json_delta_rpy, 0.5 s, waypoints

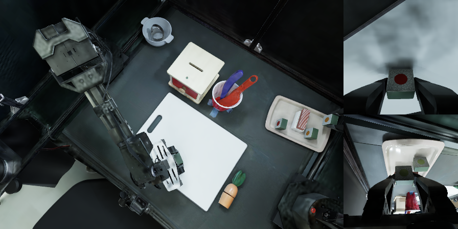R 294 -361 79, -9 35 -93, -97 -24 0, 36. L -115 -19 30, 34 -18 -92, 50 87 1, 36. Camera -126 -11 703, 18 15 -97, 59 -80 -2

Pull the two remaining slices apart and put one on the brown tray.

{"right": {"position": {"x": 4.7, "y": -8.4, "z": -13.6}, "rotation": {"roll": 0.2, "pitch": 1.1, "yaw": -1.5}, "grip": 0.00}, "left": {"position": {"x": 0.0, "y": 0.0, "z": 0.2}, "rotation": {"roll": 0.0, "pitch": 0.0, "yaw": -0.1}, "grip": 0.00}}
